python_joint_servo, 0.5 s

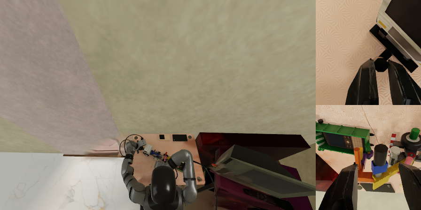R joints -120 -21 97 -37 15 56 77, 182 -37 149, 18 -36 -91, 38 88 -27, 41. L joints -53 43 -25 38 9 21 -71, 356 172 45, 19 -46 -87, -93 -37 -1, 13. Camera -55 50 1145, 64 0 -77, 2 -100 2
right.servo_j([-2.095, -0.365, 1.688, -0.643, 0.264, 0.971, 1.350])
right.gripper.move(0.041)
left.servo_j([-0.921, 0.747, -0.435, 0.658, 0.156, 0.363, -1.245])
left.gripper.move(0.013)

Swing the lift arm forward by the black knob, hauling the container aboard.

right.servo_j([-2.162, -0.270, 1.740, -0.590, 0.336, 0.986, 1.288])
right.gripper.move(0.040)
left.gripper.move(0.000)
